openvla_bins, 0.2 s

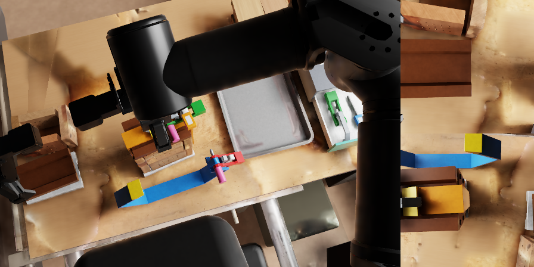R -93 -19 776, -3 32 95, -36 -89 29, 103. L -383 88 849, 20 23 95, 37 88 -29, 94. Camera 932, 0 -31 -95

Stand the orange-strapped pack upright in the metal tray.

127 130 138 129 128 125 247 128 128 128 128 128 128 225
